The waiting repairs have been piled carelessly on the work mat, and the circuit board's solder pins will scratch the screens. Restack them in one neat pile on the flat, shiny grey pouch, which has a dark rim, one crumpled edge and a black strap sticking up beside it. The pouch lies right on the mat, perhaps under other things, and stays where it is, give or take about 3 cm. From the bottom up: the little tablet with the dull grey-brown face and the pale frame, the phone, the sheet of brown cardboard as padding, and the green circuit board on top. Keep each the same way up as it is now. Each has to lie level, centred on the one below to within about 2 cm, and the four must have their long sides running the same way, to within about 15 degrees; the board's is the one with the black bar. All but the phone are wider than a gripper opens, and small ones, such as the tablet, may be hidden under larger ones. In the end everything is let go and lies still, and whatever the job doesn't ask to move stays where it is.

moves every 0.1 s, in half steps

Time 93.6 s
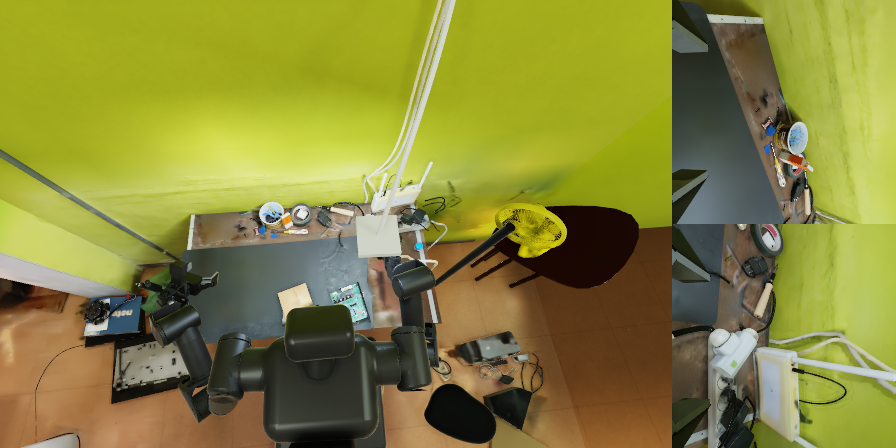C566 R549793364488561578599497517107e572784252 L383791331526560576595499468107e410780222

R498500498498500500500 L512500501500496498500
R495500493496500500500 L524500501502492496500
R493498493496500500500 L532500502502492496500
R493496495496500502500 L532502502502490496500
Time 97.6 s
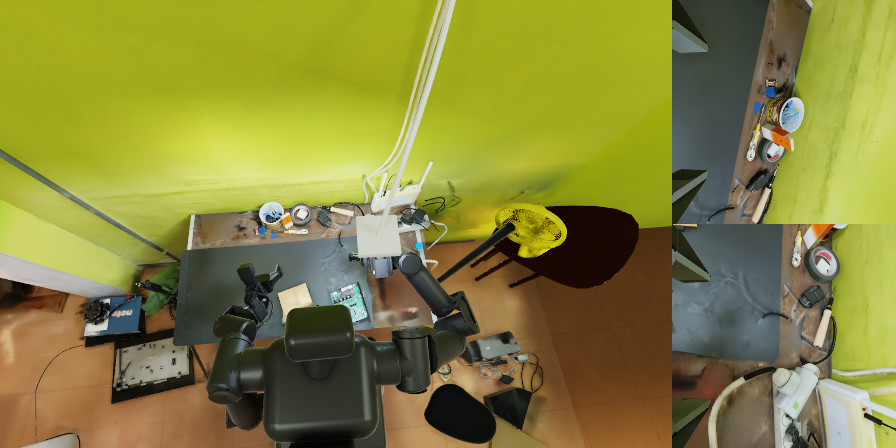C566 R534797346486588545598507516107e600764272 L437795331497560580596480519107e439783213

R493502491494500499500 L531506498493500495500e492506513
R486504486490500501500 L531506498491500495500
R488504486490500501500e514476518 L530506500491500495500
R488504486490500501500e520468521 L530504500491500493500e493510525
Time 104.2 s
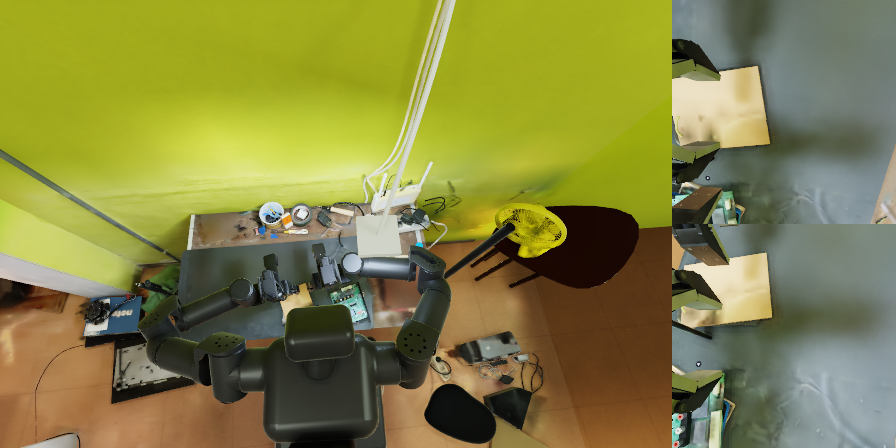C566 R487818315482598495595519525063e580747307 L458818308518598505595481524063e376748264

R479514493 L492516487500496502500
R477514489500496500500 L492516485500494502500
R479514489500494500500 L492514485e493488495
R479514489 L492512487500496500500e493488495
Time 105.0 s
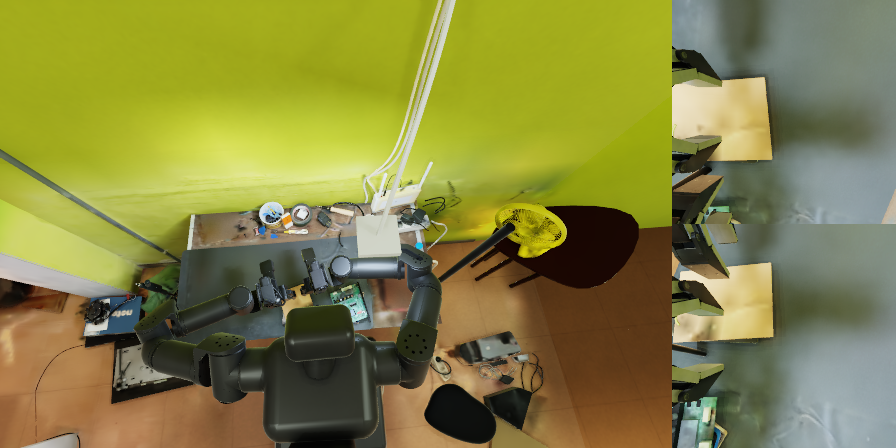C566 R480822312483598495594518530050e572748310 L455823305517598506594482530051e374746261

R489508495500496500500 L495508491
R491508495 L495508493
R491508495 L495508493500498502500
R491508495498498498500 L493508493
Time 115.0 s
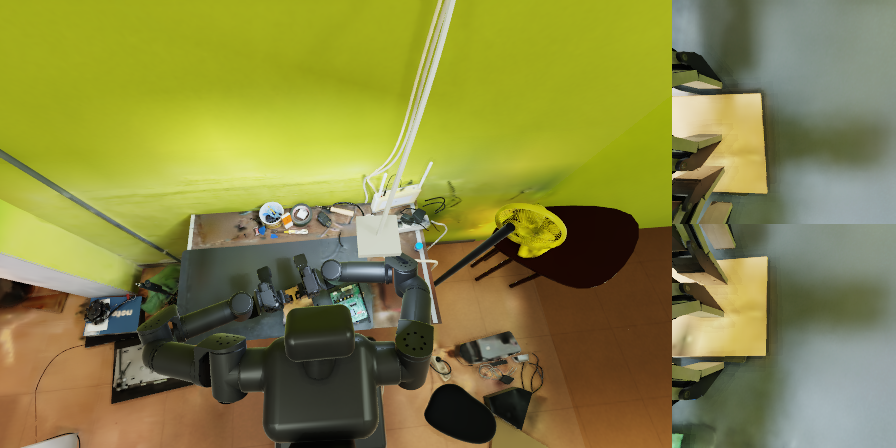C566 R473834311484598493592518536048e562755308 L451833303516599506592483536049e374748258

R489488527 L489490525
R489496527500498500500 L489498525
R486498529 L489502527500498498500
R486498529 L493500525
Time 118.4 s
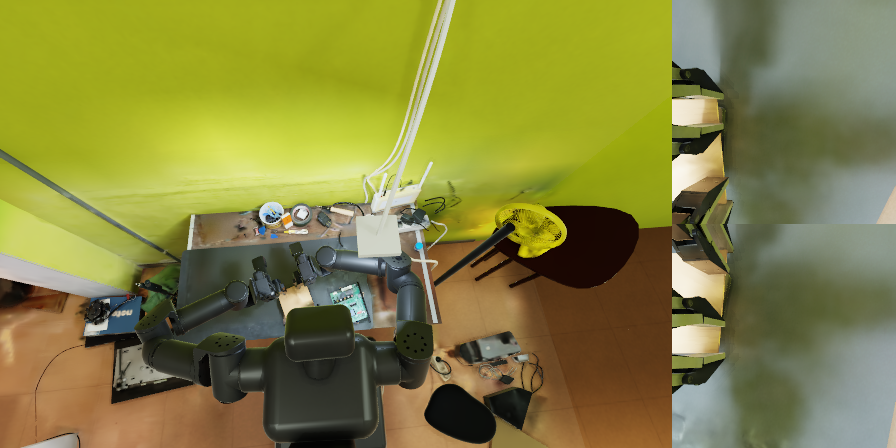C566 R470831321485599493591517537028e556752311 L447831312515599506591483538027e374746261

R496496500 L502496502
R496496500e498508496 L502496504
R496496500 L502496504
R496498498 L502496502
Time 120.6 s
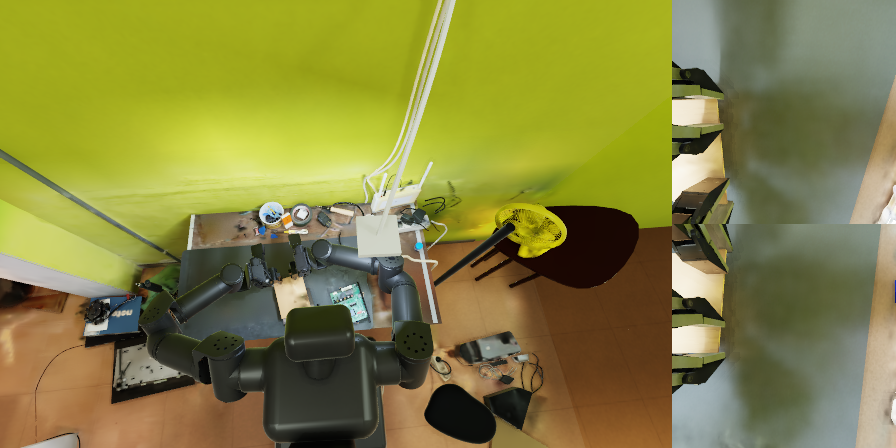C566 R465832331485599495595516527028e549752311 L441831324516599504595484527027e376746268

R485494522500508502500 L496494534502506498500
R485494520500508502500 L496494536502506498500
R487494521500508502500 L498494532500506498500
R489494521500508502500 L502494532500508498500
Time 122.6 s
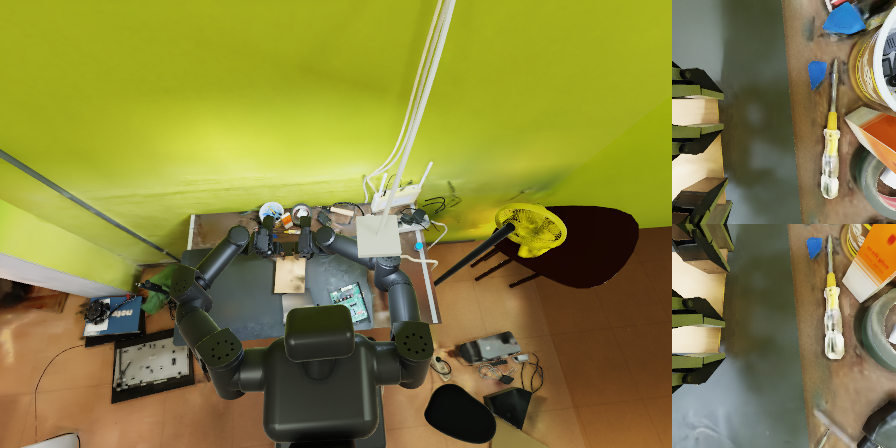C566 R468831351484599500599516500028e546749312 L444831351516599500599484500027e395748292

R510498513500508504500 L524498519500506498500
R514500516500508502500 L530498522500508498500
R512500514500508502500 L528500521498508498500
R514498516500508502500 L530500522498508498500
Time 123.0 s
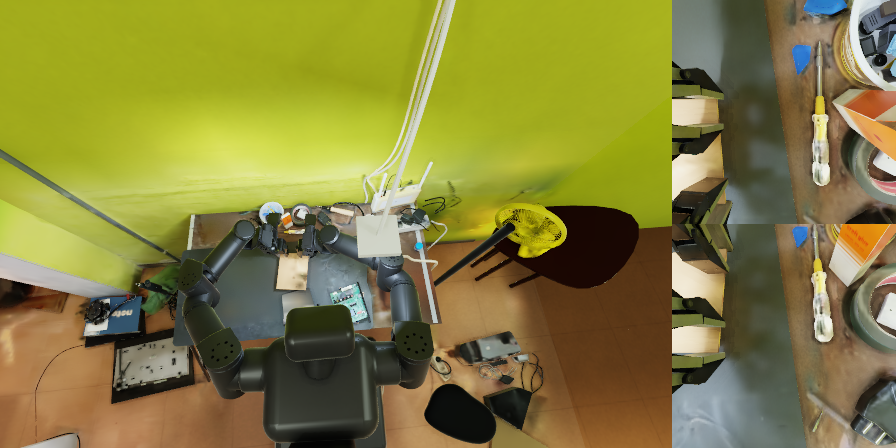C566 R472832354484599501599516494027e548750312 L447831356516599499599484495027e400747297

R514498516500508502500 L530498522500508498500
R512498516500508502500 L528498521500508496500
R510498513500506502500 L526498519498508496500
R511502511500506502500 L526502515498506498500
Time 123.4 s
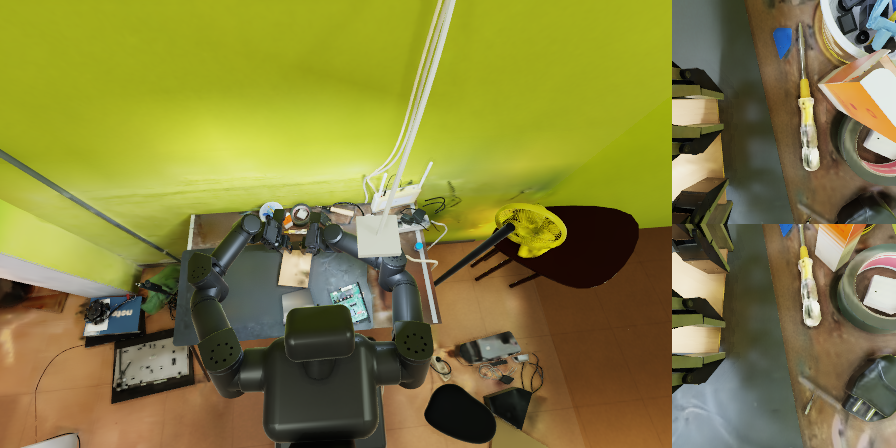C566 R476832357484599502598516490027e550750312 L451832360516599498598484490027e407746302

R511504509500506504500 L527504513
R509506507 L525504509500504498500
R507504507500504502500 L523504509
R507502507 L521504509500504496500
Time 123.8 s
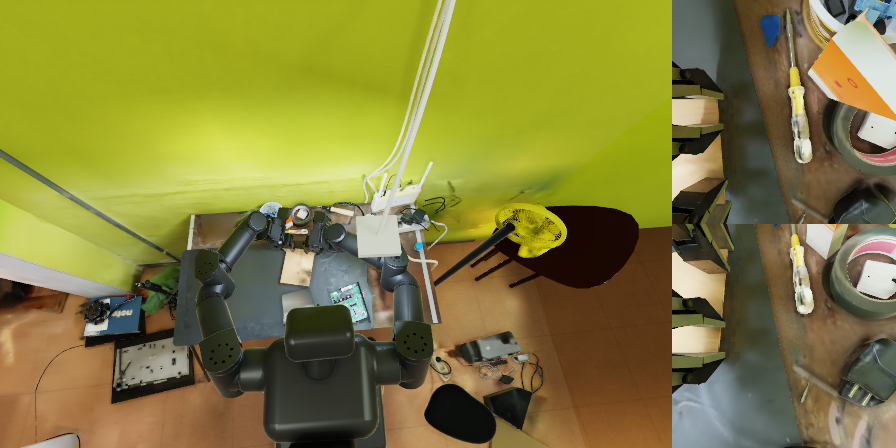C566 R478834359484599502598516487027e552750312 L454833362516599498598484487027e412745304

R507502507500504502500 L521504507
R505502507 L519502506498504498500
R503502506 L517502506
R501500506 L516500504
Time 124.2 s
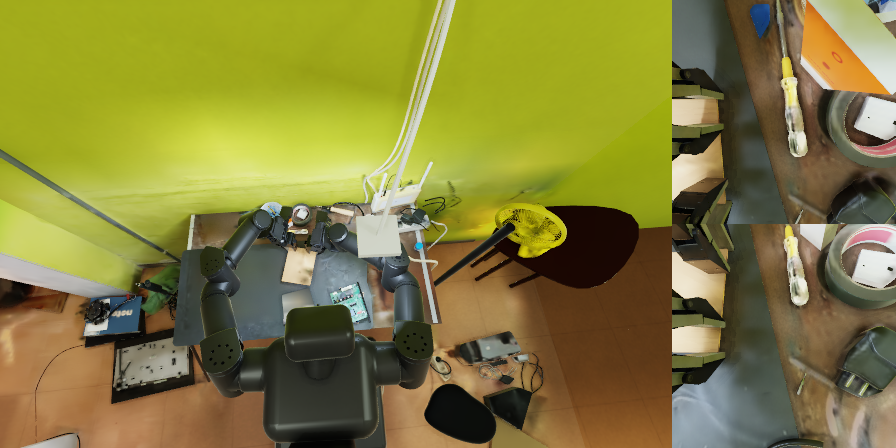C566 R480835359484599502598516485027e553751312 L456834363516599497598484485027e416745306

R500502504502502502500 L514502502
R500504504 L514504502
R500506502 L514506502500502498500
R500506502 L514506502
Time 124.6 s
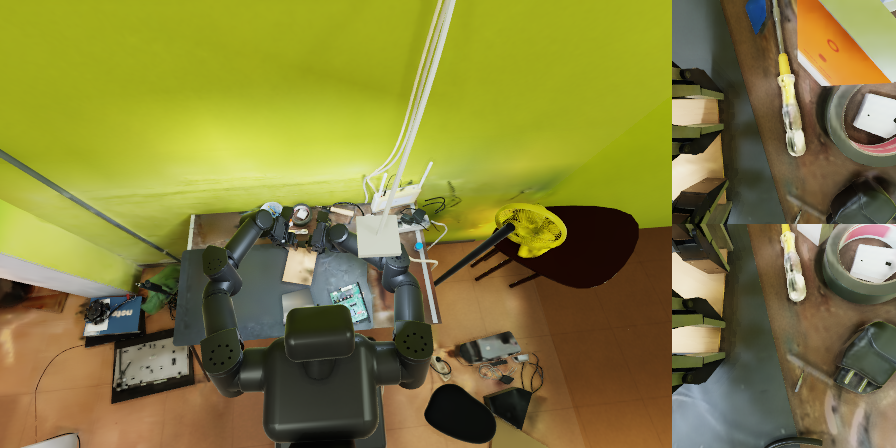C566 R481836360484599503597517484027e553751311 L456835364515599498598484484027e418745307

R500506502 L514506502
R498506502 L514508502
R498506502500502500500 L512506501
R496506502 L512506499
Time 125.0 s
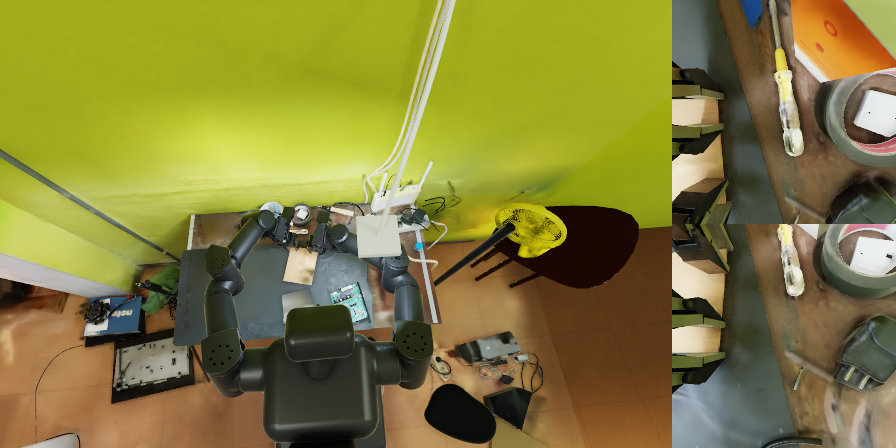C566 R482838360484599503597516483027e552751311 L457837364515599498598485484027e420745308

R496506502 L510508499
R496508502 L512508499498502496500
R496504500 L510506497
R494500499500498502514 L510500497500500498510
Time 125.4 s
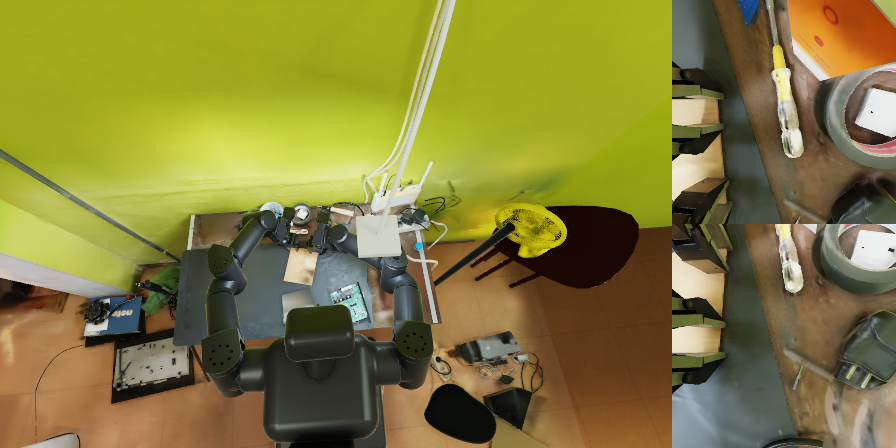C566 R482839360484599503597516483029e552752311 L457839364516599497597484483028e421745308

R494498499500498502509 L510498499500500498510
R496498502500500502518 L506498499498500498520
R502498502500500500512 L500500500500500500514
R504498502500500500509 L496500502500498500509
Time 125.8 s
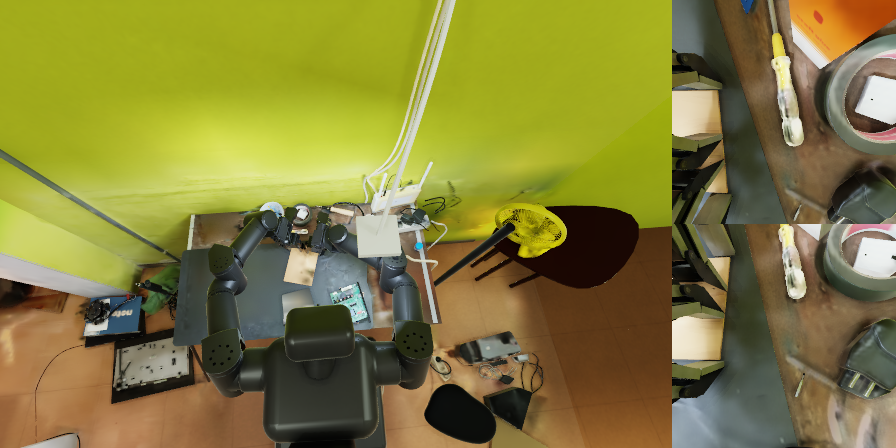C566 R480839360483598502597518483047e551752311 L460838364517598497597482483048e421745308

R506500503 L492502501
R506500503 L494502501
R504500502
hold
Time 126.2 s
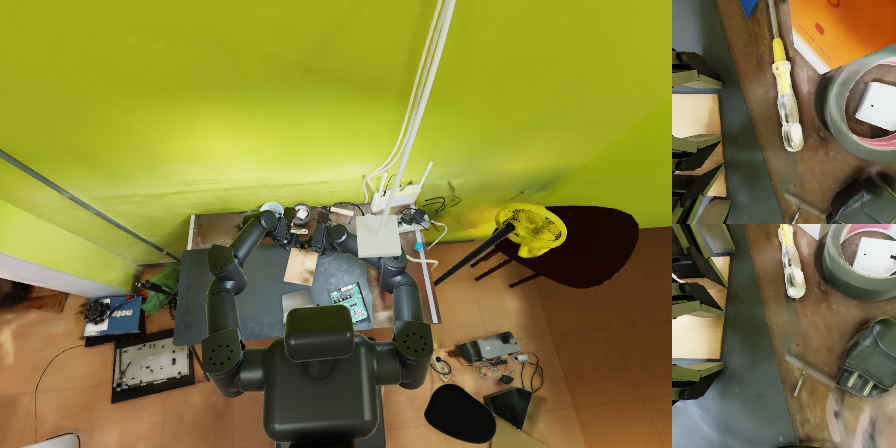C566 R481839360483598502597517483049e552751311 L459838364518598497597482484049e421745308

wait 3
R504490497 L502490496500500500505
R507478495 L507480493500500500505
R505470493502498502500 L509476493
R503476494 L507482493
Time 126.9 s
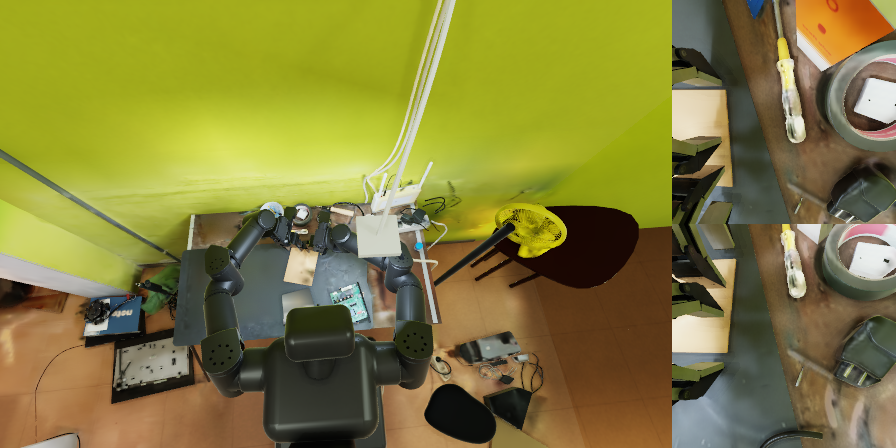C566 R482835360483598503597518484049e556751311 L460835363517598497597483484054e418745307

R507482491500498502500 L511484489500496498500
R512482485500496502500 L516486482
R514482484 L519488480500496498500
R514482482500496502500 L519486480500496498500
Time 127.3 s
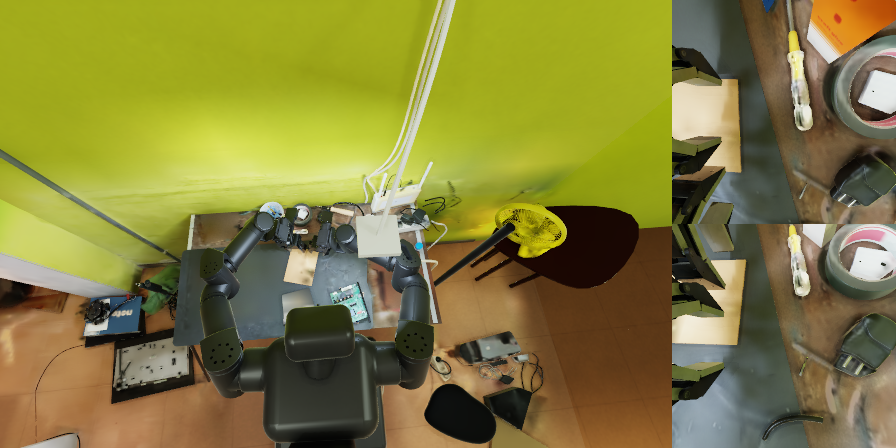C566 R485831357482598503597518486049e562750311 L463831360518598498597482486054e414747304

R515484480500496504500 L519486480500496496500
R514486484 L516488482
R514490482500496502500 L516490482498496498500
R515490480500494504500 L519492480
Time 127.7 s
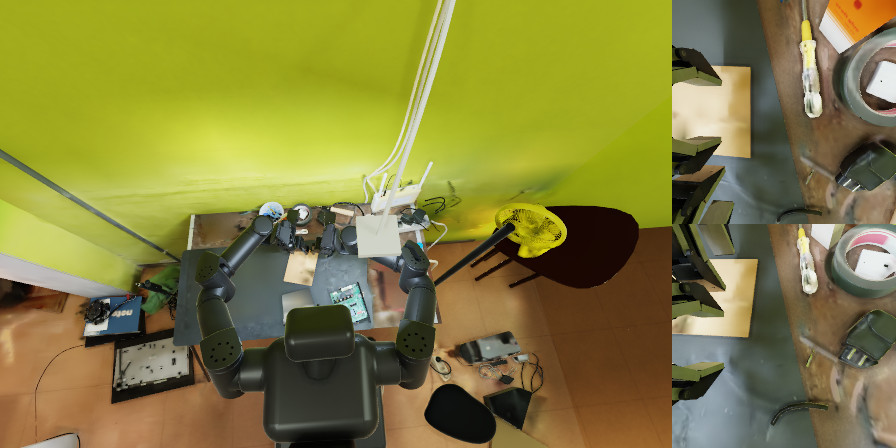C566 R489828354480598503597520489049e568750310 L466829357519598498597481489054e411749302

R517492478500494504500 L519494478500496498500
R517492478 L519494478500496498500
R515492476500496504500 L519492476500496498500
R517492478500496502500 L521492478500496498500
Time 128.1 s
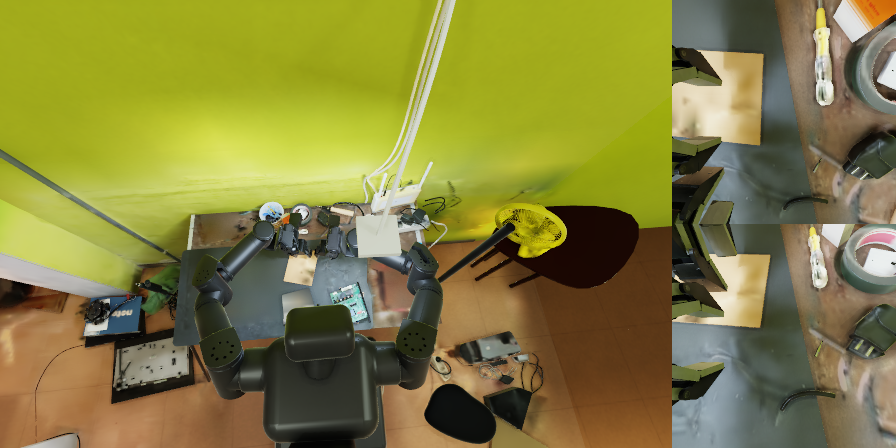C566 R493826351478598502597522491049e574750308 L470827352520598499598480491054e408751299

R515492478500494502500 L519492478498494498500
R510492481 L514494482
R512494483500496504500 L514496482500496498508
R515494480 L517496480500496498508
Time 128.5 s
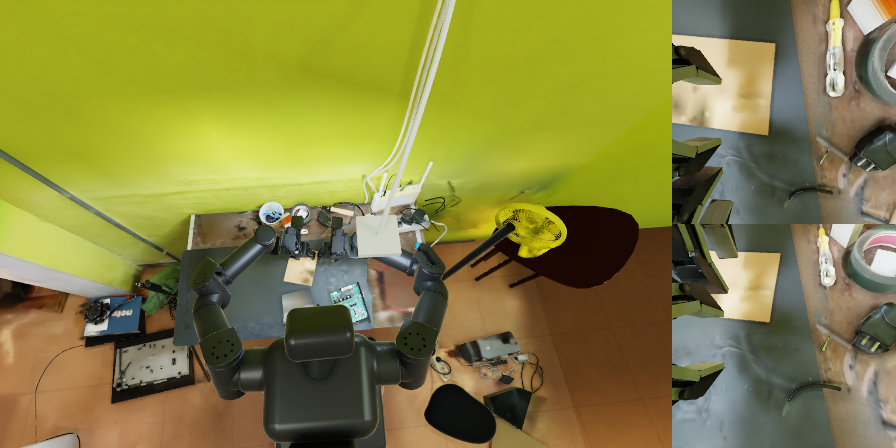C566 R496824348477597502597524494049e579749306 L474826349521598499598479495058e406753297

R517496478500496502500 L519496476500496498506
R515496476500494502500 L519494476
R515494478500494504500 L519494474498496498500
R515494478500496504500 L519494476498496498500
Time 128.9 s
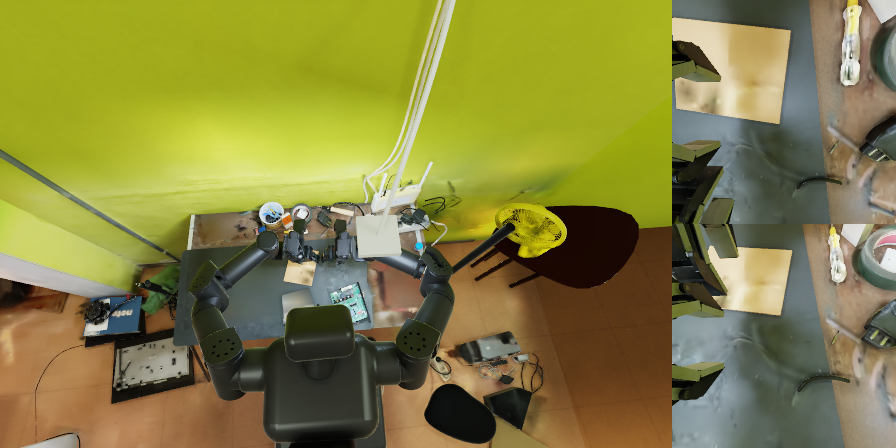C566 R499823344475597501597525497049e584748304 L478825344522597500597478497062e405755294

R517494478500496504500 L517496476500496498500
R512496481 L514496482
R512498481500496502500 L514498482498496498500
R511496477500494502500 L517496480498494498500
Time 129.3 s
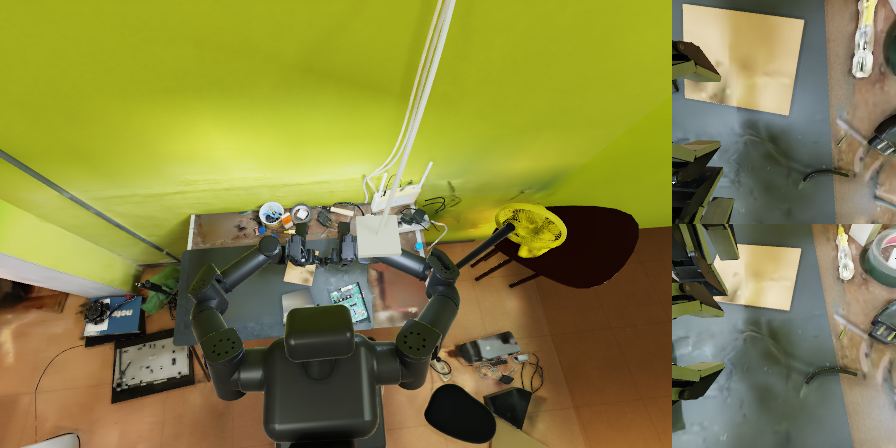C566 R503822341473596500596527499049e589747302 L481824341524597500597476500062e404757292

R515496476500494504500 L517498474
R515496478500494504500e521506480 L517498474500496498500
R517498478e521506480 L517496476500494498500
R515498476500496502500 L517496474
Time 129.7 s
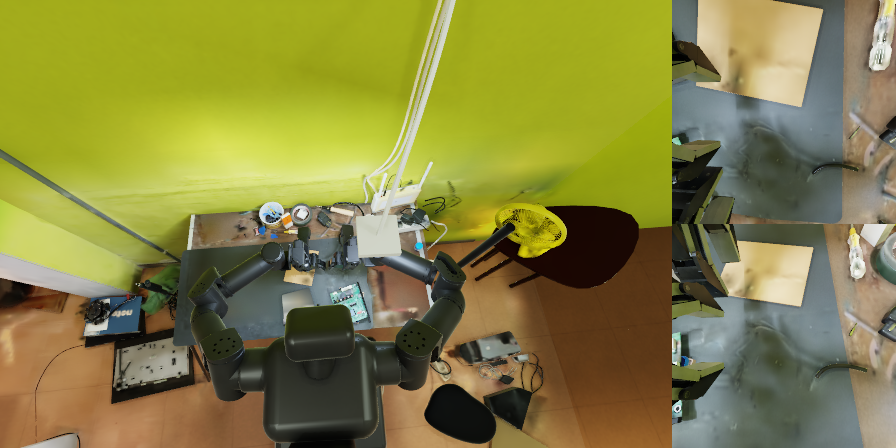C566 R506821337472596499596528503049e593747299 L485823336525597501597475503062e403759289

R515496476500496504500 L517496474500496498500
R510496481 L512498481
R510498481500496502500 L512498481500496498500e492496499
R513498477500494502500 L515498480e492494499
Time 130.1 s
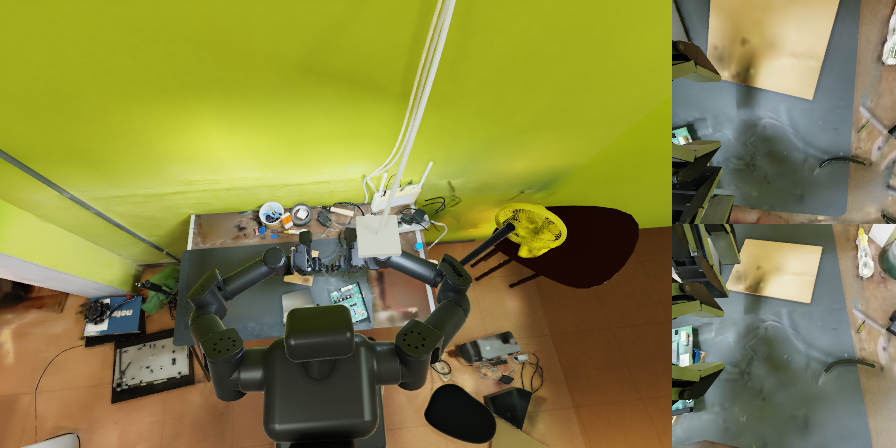C566 R509820333470595499595530505049e597746296 L488822332526596502596474506062e402760288

R515498476500494504500 L515498474498496500500
R515498476500496504500 L517498474
R515496476500496502500 L518500472500496498500
R513496475500494502500 L520500472
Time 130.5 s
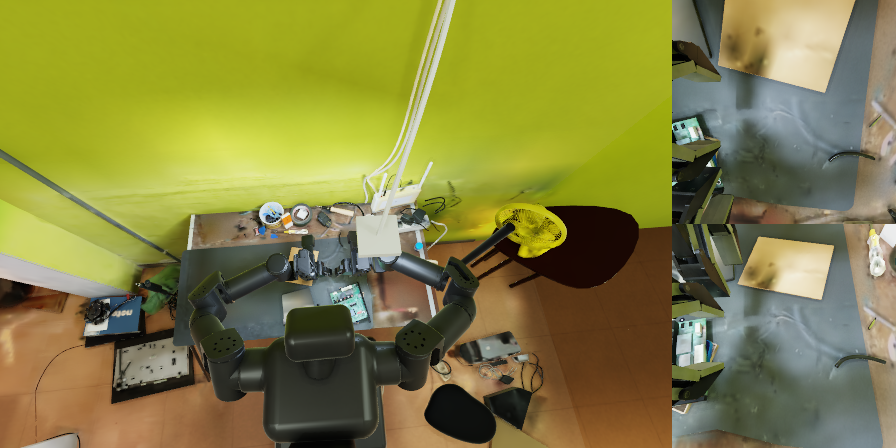C566 R513820329469595498595531508049e601745293 L491822328527596503596473508062e402761287

R513496475500494504500 L518500470498496498500
R510498481 L513500477e496496502
R511500479500496502500 L513500477498496498508e496494502
R511498477500496504500 L513498477500496500508
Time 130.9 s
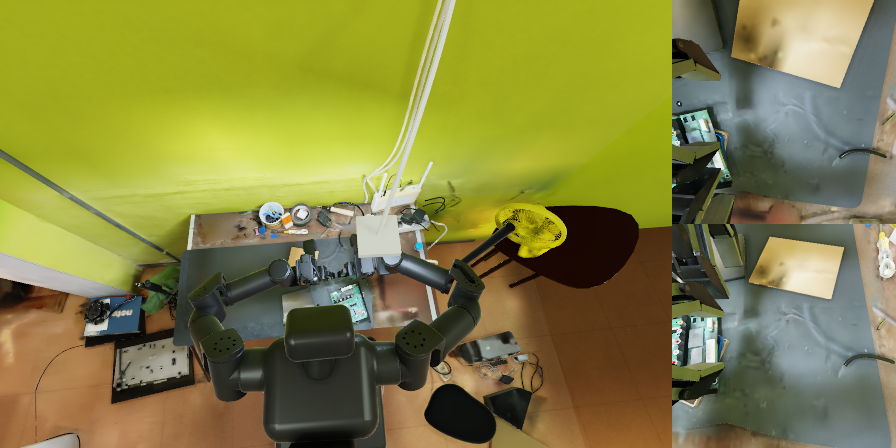C566 R515819326467594497594533511049e604743291 L494821323528596503595472511067e402762286

R515498476498496504500 L517500474500496498506
R515500476498494502500 L518502470
R513500475500494502500 L518500470500496498500
R513498473500496504500 L518500470
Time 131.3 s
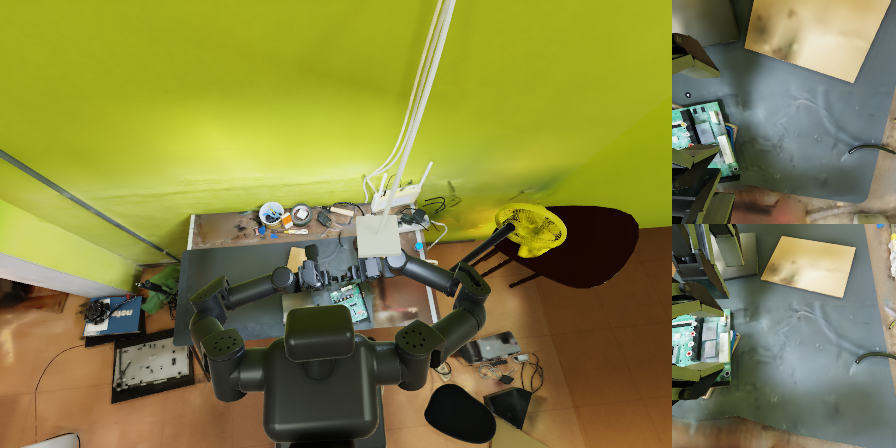C566 R519819322466594495593535513049e607742288 L498821319529596505595470514070e402764284

R513498473500496504500 L518500470498496498500e502500502
R511500479 L513500477e501494506
R509500479500496502500 L513500479
R511500475498494504500 L515502476500496500500
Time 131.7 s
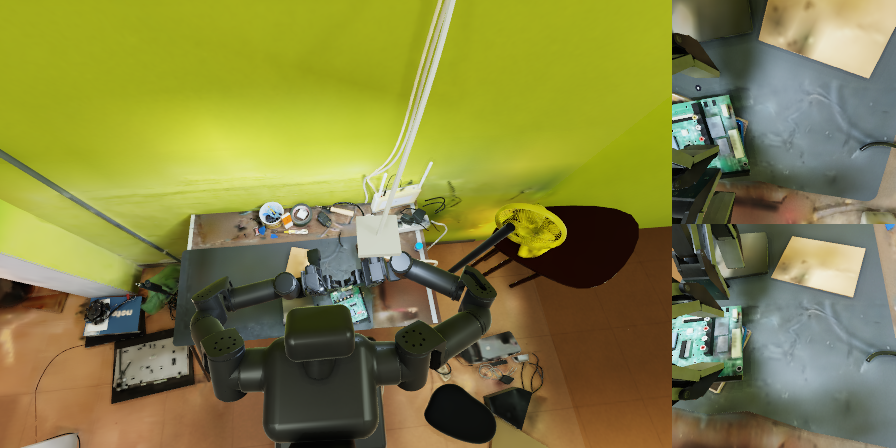C566 R521819318464593494592536516049e610740285 L501821315530595506594470516070e403765284

R513500473498494504500 L518502470
R513500475 L516502468498496498500
R511500473500496502500 L516502472
R511500473500494504500 L516502470498496498500e504502500
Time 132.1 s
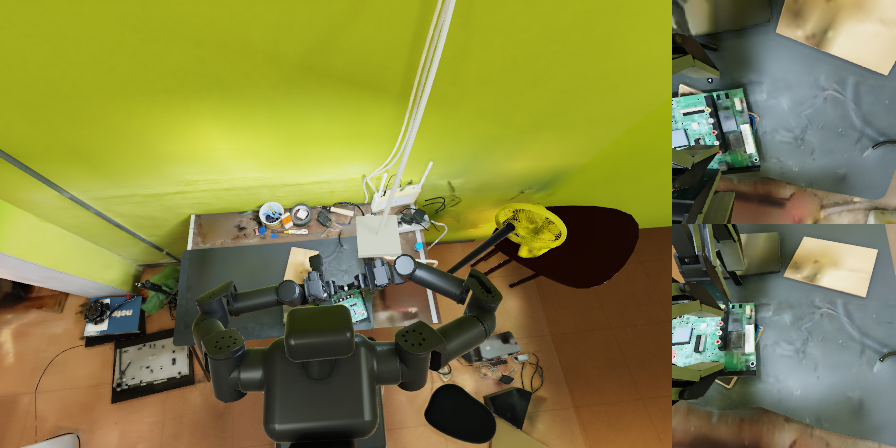C566 R524818313463593493591538518049e613738282 L504821309531595507593469519070e405767282

R513500475498494504500 L518502470e505500505
R511500479 L513502477500498500500
R508502481500496502500e508502483 L511502479500496498500
R506502481 L511502479
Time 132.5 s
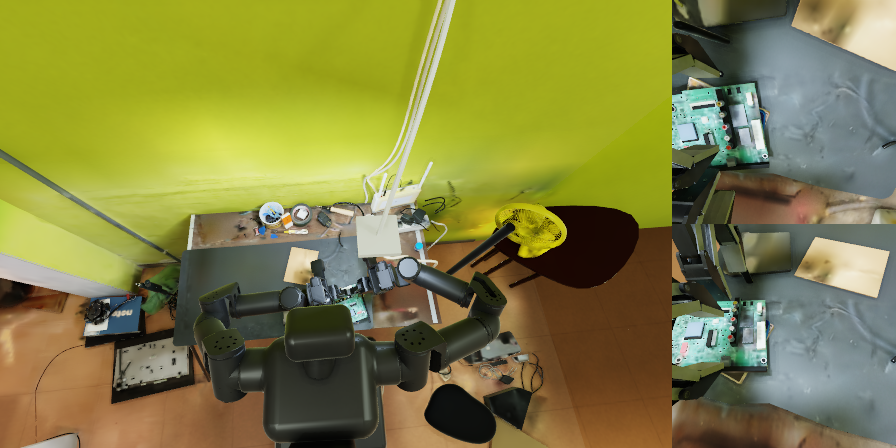C566 R527819310462592491590539521049e615737279 L506821305532595508592467521070e406768282

R506502481 L511504477e506502503
R504502482500498502500 L508504481500498500500e505498507
R504502484500496502500 L508502485
R504502484 L508502485500498500500
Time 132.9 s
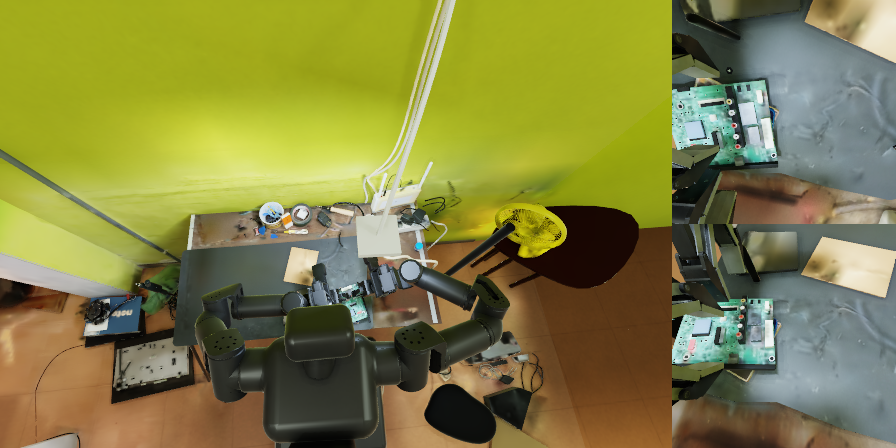C566 R528819307461592491589540522049e616737277 L508822302532594509592467523070e407768282

R504502486498498502500 L508502487
R504502486 L506502485
R503502488500498502500 L506502487498498498500
R504502486 L505502489e501494510
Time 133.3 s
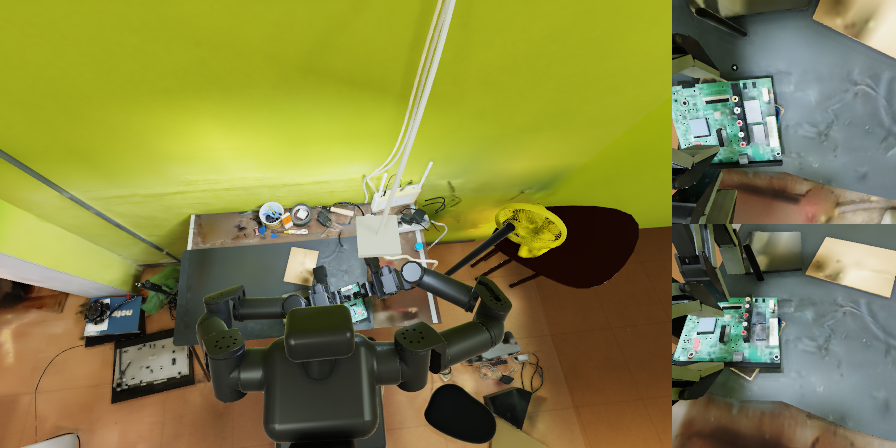C566 R529819306461591491589540523049e617736276 L510822300532594509591466524070e408769281

R502502486 L505502489e503492512
R502502486498498502500 L503500490
R501502488 L505502489500498500500
R503502488498496502500 L505502489
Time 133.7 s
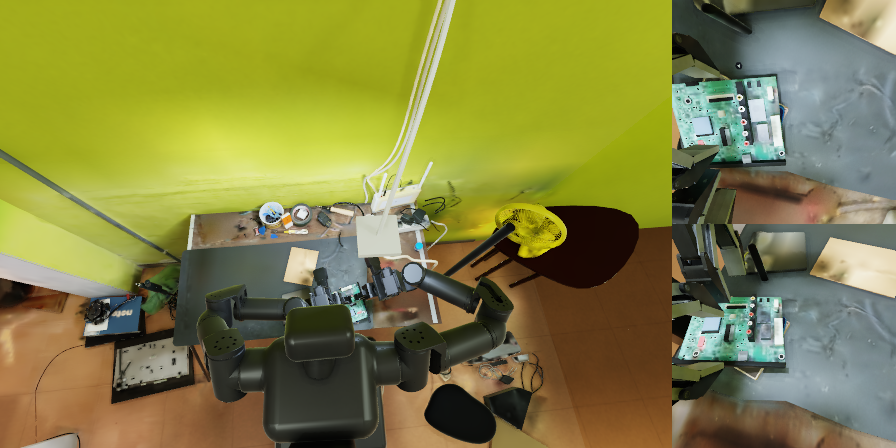C566 R530819304460591490588541524049e617735275 L511823299533594509591466525070e408769283

R504502486 L506502487
R503502488 L503502488e503494510
R503502488 L503502488500498500500e503494510
R501502488 L503500490
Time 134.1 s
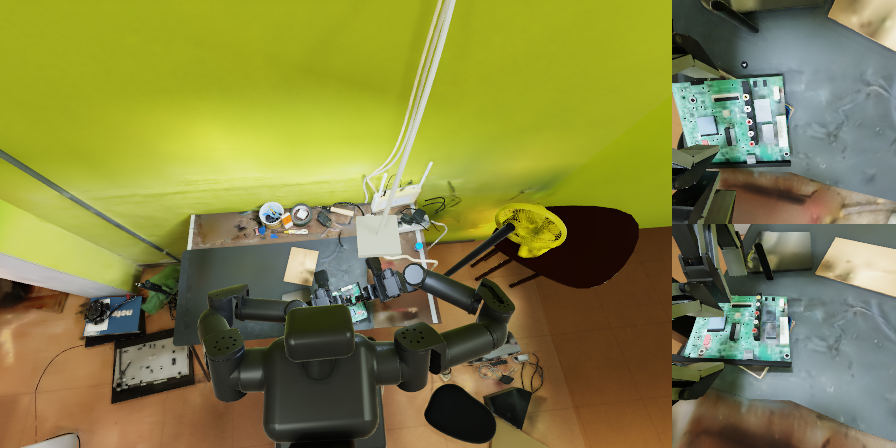C566 R531819303460591489588542524049e618734274 L511823297532594510591466526070e409769283

R501502492 L503500492
R497500494
R497500496
R497500496
hold
